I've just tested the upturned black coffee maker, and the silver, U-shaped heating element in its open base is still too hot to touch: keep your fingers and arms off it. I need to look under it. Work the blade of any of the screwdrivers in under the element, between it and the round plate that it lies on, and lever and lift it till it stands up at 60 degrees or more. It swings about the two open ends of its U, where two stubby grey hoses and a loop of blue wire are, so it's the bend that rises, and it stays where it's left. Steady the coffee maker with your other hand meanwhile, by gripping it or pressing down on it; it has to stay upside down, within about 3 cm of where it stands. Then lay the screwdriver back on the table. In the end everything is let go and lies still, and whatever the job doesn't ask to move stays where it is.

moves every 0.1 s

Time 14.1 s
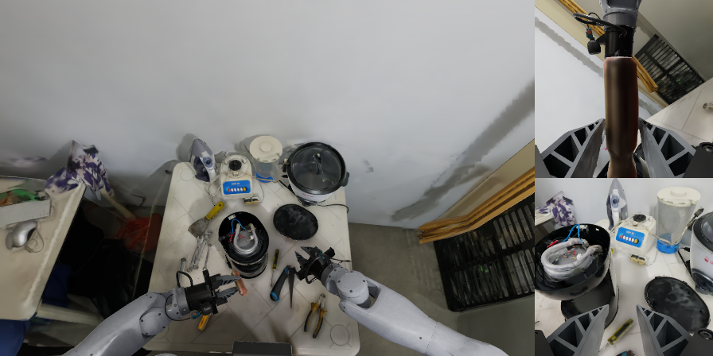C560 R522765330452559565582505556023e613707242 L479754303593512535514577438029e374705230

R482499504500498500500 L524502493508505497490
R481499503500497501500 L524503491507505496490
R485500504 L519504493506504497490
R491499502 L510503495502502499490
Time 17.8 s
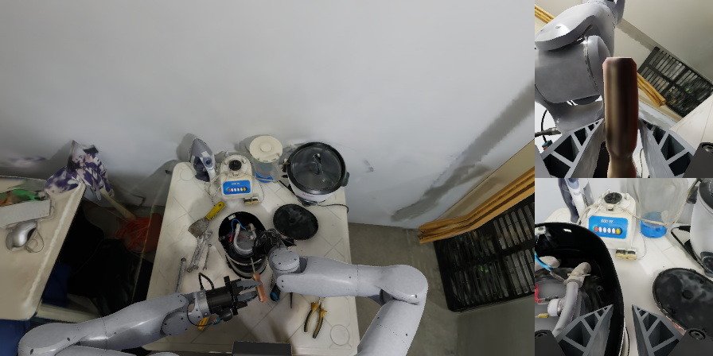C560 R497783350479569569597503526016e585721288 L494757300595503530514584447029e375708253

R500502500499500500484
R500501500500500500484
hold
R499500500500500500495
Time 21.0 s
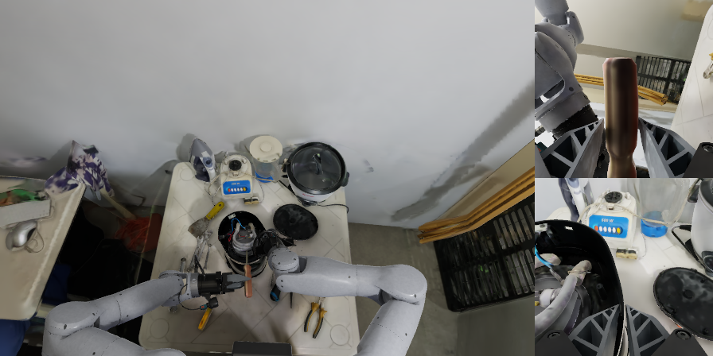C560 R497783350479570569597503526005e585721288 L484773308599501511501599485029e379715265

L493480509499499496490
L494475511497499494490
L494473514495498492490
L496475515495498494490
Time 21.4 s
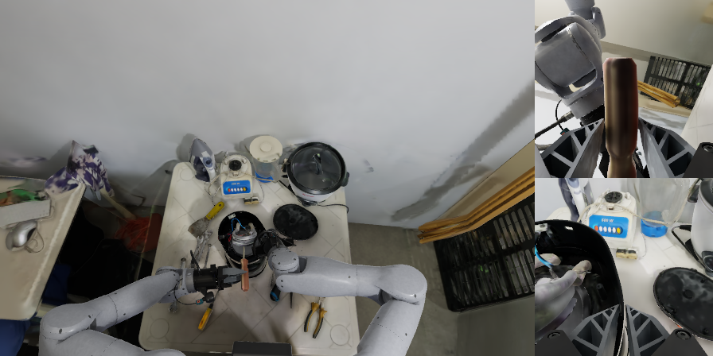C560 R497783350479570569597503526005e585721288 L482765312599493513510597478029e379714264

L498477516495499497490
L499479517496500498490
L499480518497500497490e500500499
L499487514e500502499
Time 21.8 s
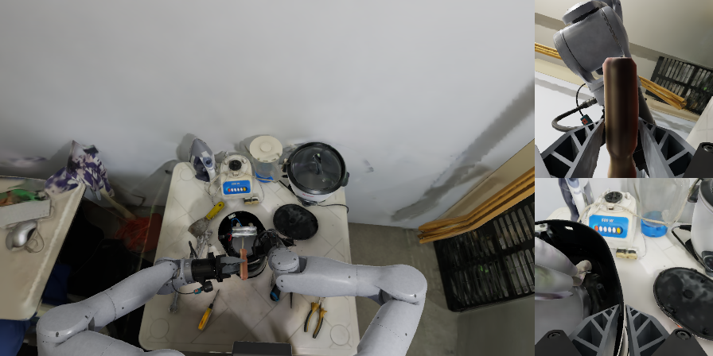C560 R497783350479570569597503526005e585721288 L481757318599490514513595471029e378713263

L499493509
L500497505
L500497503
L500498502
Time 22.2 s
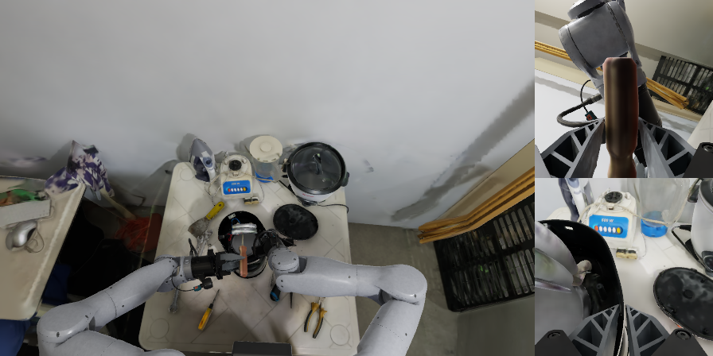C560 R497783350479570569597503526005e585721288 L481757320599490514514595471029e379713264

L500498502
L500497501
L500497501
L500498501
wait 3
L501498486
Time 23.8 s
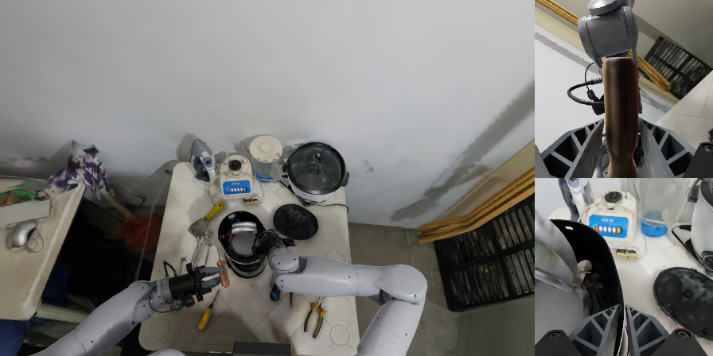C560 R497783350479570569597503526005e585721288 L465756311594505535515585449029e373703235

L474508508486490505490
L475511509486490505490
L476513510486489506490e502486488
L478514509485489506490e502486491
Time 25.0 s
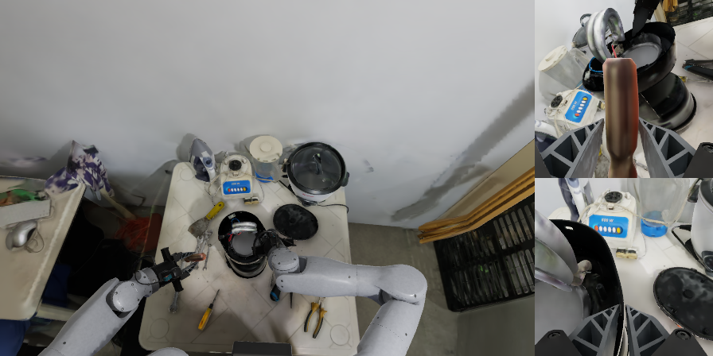C560 R497783350479570569597503526005e585721288 L438771327562553557535547419029e374696227

L484518513486489505490
L484518513487489505490
L485518513487489505490
L486519513487489505490
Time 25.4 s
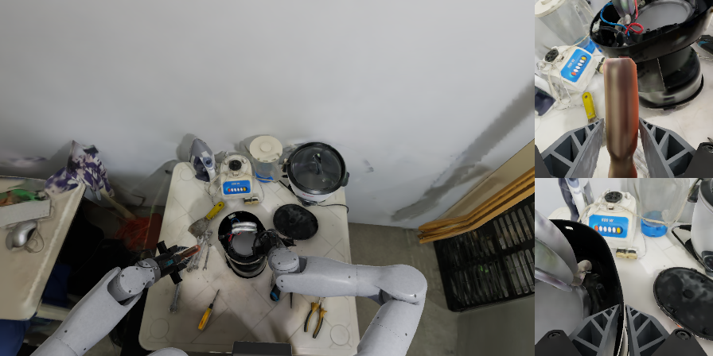C560 R497783350479570569597503526005e585721288 L430779333547568556547534418029e374699233

L487519514487490504490
L486520514486489504490
L486521515487489505490
L488522514487489504490
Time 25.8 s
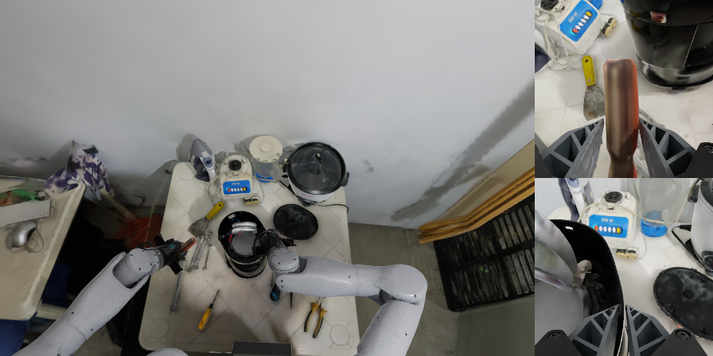C560 R497783350479570569597503526005e585721288 L424786338535580549557523421029e373703241

L488523514487488504490
L487524515487488505490
L488524515487489504490
L489526514487489504490
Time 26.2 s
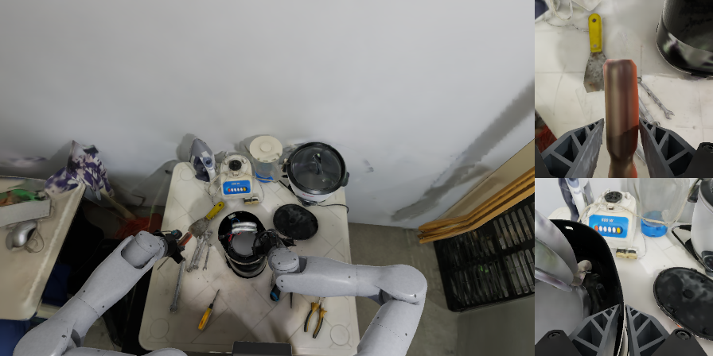C560 R497783350479570569597503526005e585721288 L417797344520591536571512431029e376710255

L488527514487488504490
L490529514487488504490e514523532
L489530514487488504490e518524533
L491535511487488503490
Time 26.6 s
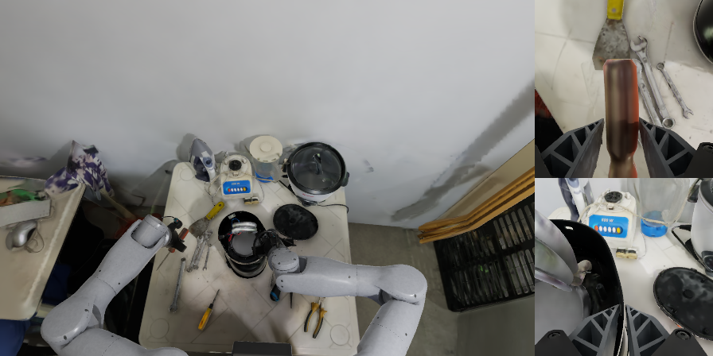C560 R497783350479570569597503526005e585721288 L412807351509597522582505444029e382718268

L491536509487488503490
L495525505491493502490
L496526504492493502490
L493532506490491503490
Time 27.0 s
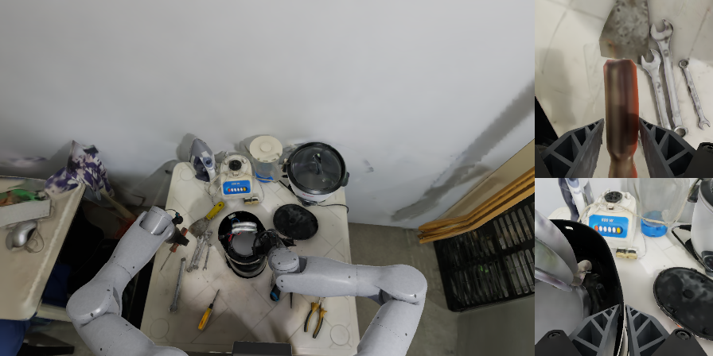C560 R497783350479570569597503526005e585721288 L409819354504599509589501455029e390723279

L493530505491492504490
L495526504494495503490
L496525502496497501490
L497523500497498501490
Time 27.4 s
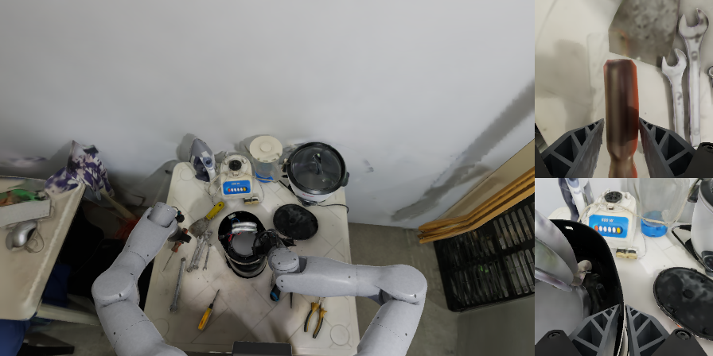C560 R497783350479570569597503526005e585721288 L407828357501600503592500462029e399726288

L497520498497499501490
L499516497
L498514497
L498512496e509500507
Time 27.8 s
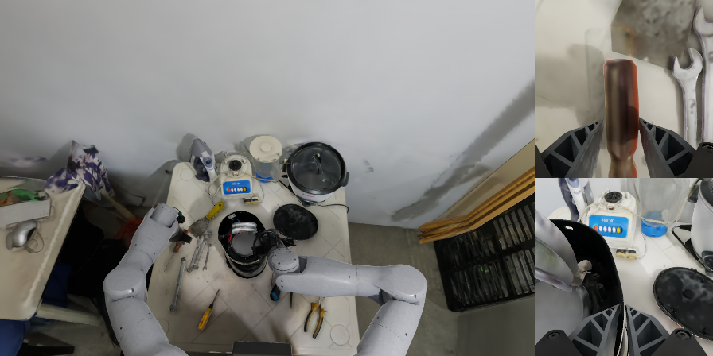C560 R497783350479570569597503526005e585721288 L407834357502600501593499463029e403729291

L499511496e508498507
L496507498
L498507498
L500508497
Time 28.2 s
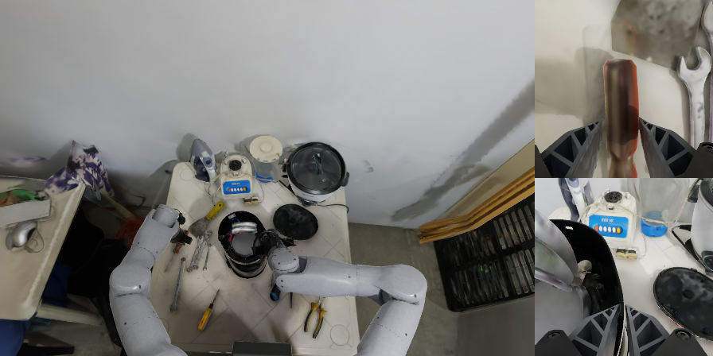C560 R497783350479570569597503526005e585721288 L407836358501600502593500462029e406729292

L499509496
L499507496
L499505496
L500503496
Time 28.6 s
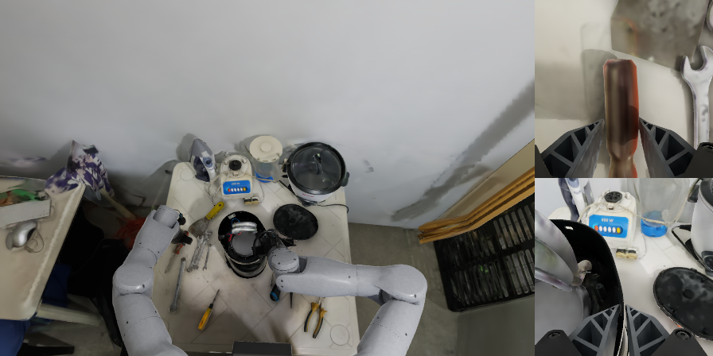C560 R497783350479570569597503526005e585721288 L407838358501600501593500463029e407730293

L500503496
L499503496
L499503496
L499502497
hold
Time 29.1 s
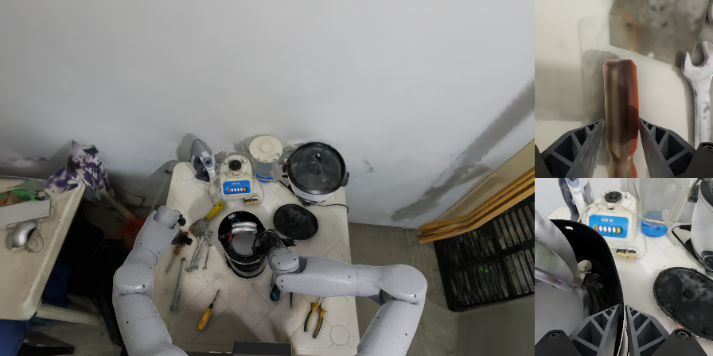C560 R497783350479570569597503526005e585721288 L407838357501600501593500462029e407730293

hold
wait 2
R500500500500500500514 L500500500500499501517
R500500500500500500511 L500500500500499501517
R500500500500500500507 L502500500500500500514
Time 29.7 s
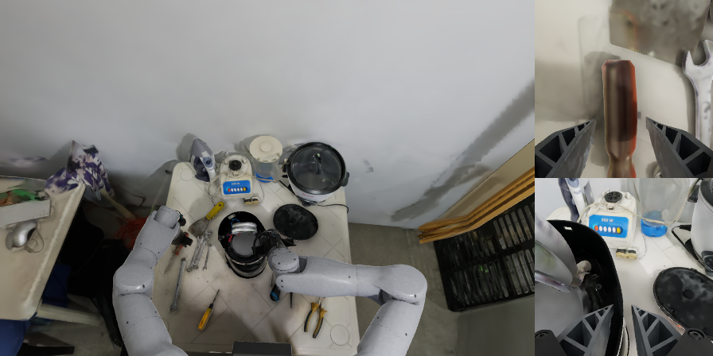C560 R497783350479570569597503526015e585721288 L407838357500600501593500463043e407730293

hold
hold
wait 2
R502489495 L499485500
R504478490 L500471500
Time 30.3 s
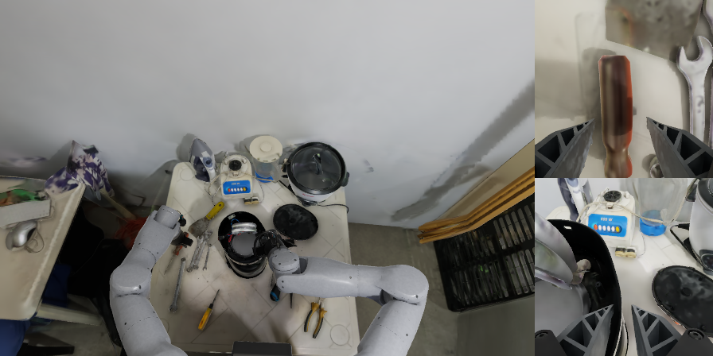C560 R498781348480570568597503525015e586720287 L407835356499600499593500462044e404727292

R506469485 L499454504501500499520
R510467481 L500445503501500499520
R517468478501500500514 L499441504501500500529
R522469478501500500514 L497442503501501501519
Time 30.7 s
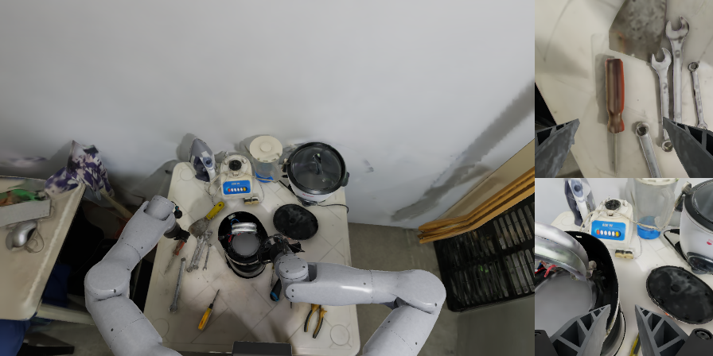C560 R503769340480570568597503526024e592715283 L408815356501600499593498463076e397714290

R520477484500500500536 L494464503501501502510
R515485492501500500530 L495487503
R511490495501500500516 L498499499e505489505
R508492496 Le506487506
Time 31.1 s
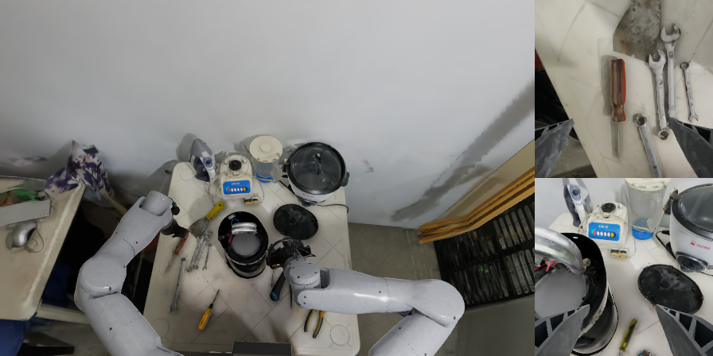C560 R509764336480570568597503525056e598711277 L407809356501600500593499463081e396705291

R507494497 L497498502
R505495497 L499499502
R504496497
R503496497 Le507488506
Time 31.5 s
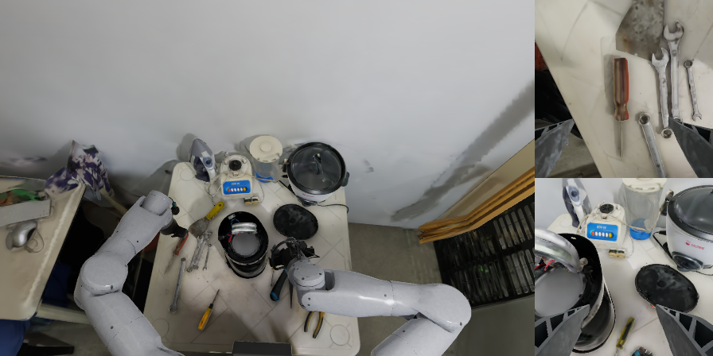C560 R511762335480570569597503525056e601710274 L407809356500600500593500463081e397704291

R503496497 L501499501e509486507
R503495498 L497498501
R502496498
R501497499
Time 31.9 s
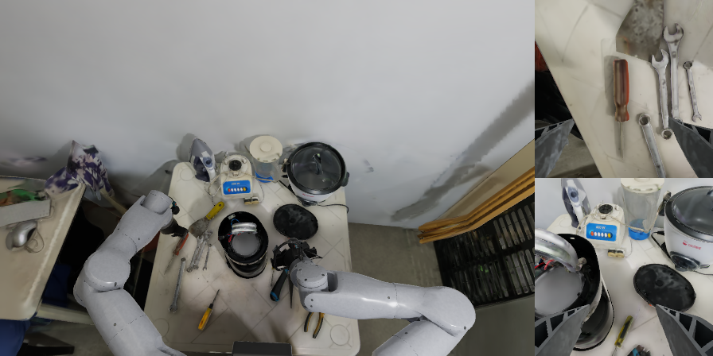C560 R512761334480570569597503525056e602710273 L407809357499600500593500462081e399701293

Le505493504
Le505493504
hold
hold
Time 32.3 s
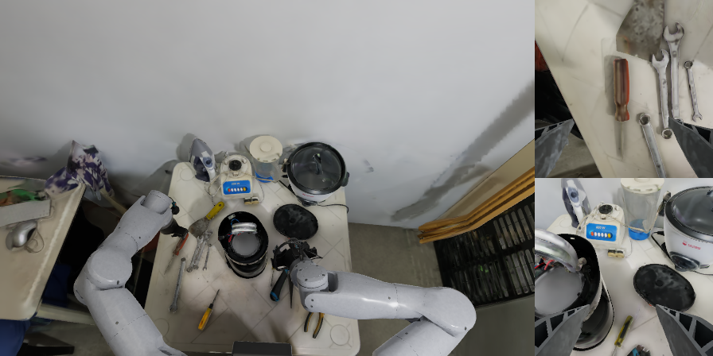C560 R512761334480570569597503525056e602710272 L407809357499600500593500462081e400700293

hold
hold
hold
hold
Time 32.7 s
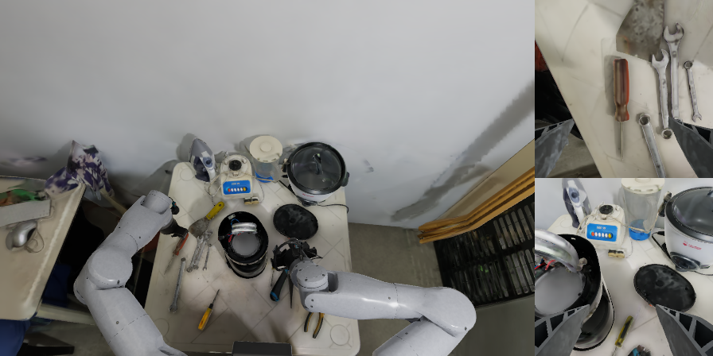C560 R512761334480570569597503526056e602709272 L407809357500600500593500462081e400699294

hold
hold
hold
hold
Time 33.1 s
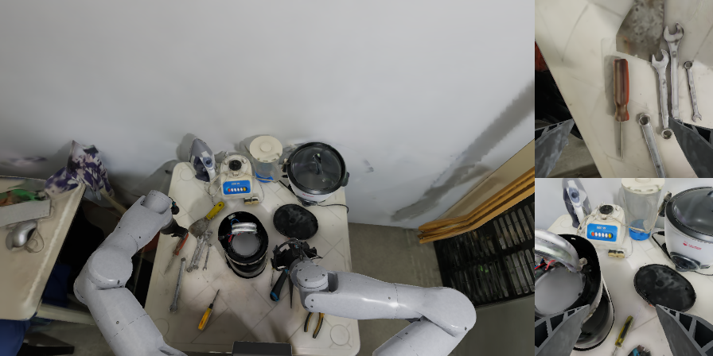C560 R512761334480570569597503526056e602709272 L407809357500600500593500462081e400699294

hold
hold
hold
hold
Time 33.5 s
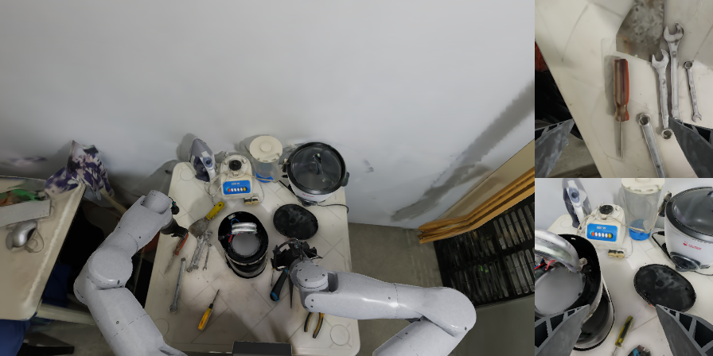C560 R512761334480570569597503526056e602709272 L407809357500600500593500462081e400699294

hold
hold
hold
hold
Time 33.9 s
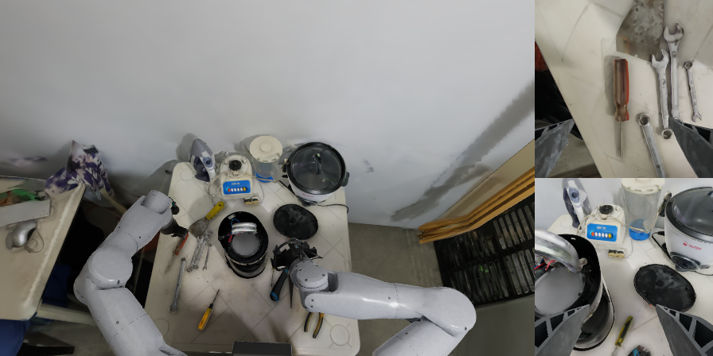C560 R512761334480570569597503526056e602709272 L407809357500600500593500462081e400699294

done
